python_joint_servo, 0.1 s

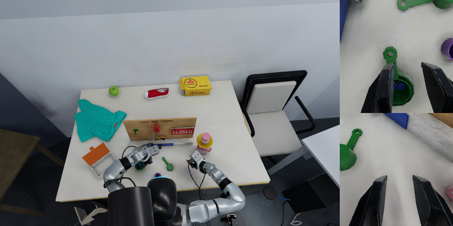R joints -28 -78 36 -16 64 18 14, 307 -154 65, 58 57 -58, 70 -71 0, 29. L joints -92 52 -69 -1 -55 74 -34, 306 82 85, 9 -25 -96, -92 -38 1, 31. Camera -82 -23 1177, 55 -2 -84, -5 -100 -1
right.servo_j([-0.492, -1.356, 0.620, -0.278, 1.118, 0.317, 0.248])
right.gripper.move(0.029)
left.servo_j([-1.607, 0.910, -1.213, -0.025, -0.952, 1.293, -0.591])
left.gripper.move(0.031)

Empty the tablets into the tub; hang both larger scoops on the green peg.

right.gripper.move(0.030)
left.servo_j([-1.625, 0.921, -1.241, 0.015, -0.943, 1.325, -0.607])
